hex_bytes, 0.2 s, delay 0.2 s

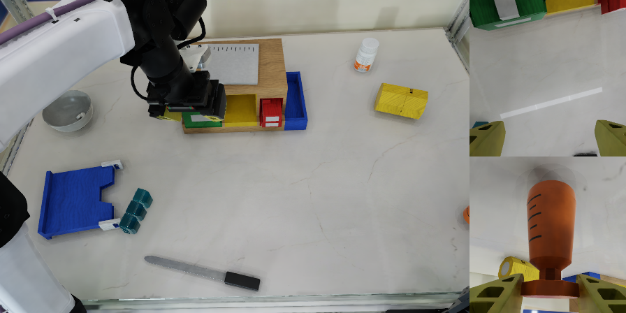R 422 514 232, -25 82 51, -86 5 -50, 36. L -89 444 374, 19 97 13, 97 -16 -18, 64. Camera 619, -4 84 54, 100 5 0

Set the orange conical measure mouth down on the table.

7FF8058007FE80F812FFF8008008008008008004C3
